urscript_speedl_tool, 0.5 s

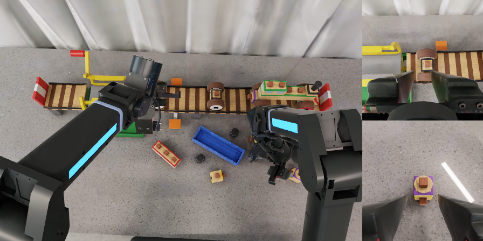R 322 789 124, 60 73 -34, -49 -1 -87, 45. L -91 663 320, 3 85 52, 100 0 -6, 28. Camera 845, -1 94 33, 100 1 0

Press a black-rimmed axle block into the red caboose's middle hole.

speedl(in_tool([0.000, 0.000, -0.014, 0.00, 0.00, 0.00]), a=5) # right
rq_move(114) # right
speedl(in_tool([-0.010, -0.013, 0.021, 0.06, -0.03, 0.02]), a=5) # left
rq_move(172) # left
